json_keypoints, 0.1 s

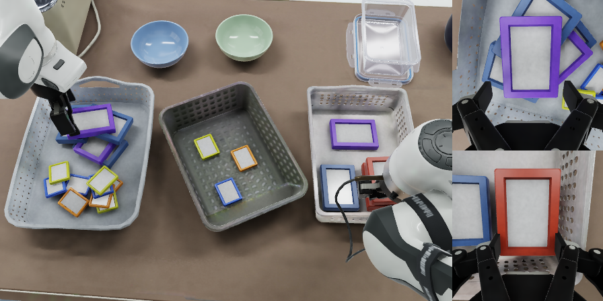R 381 -285 48, 24 -12 -96, 5 -99 13, 66. L 499 363 70, -1 -4 -100, -94 -33 2, 87. Camera 11 -2 858, 48 4 -88, 8 -100 -1
{"right": {"points": [352.4, -271.0, 163.7, 379.0, -242.2, 42.3, 383.6, -327.5, 53.7]}, "left": {"points": [499.9, 368.3, 189.4, 448.8, 345.2, 70.7, 549.2, 380.9, 68.4]}}

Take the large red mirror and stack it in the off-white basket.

{"right": {"points": [354.7, -271.7, 150.2, 380.4, -249.9, 29.7, 384.3, -320.0, 38.6]}, "left": {"points": [496.8, 367.5, 176.7, 445.2, 343.9, 58.1, 546.4, 380.0, 55.6]}}
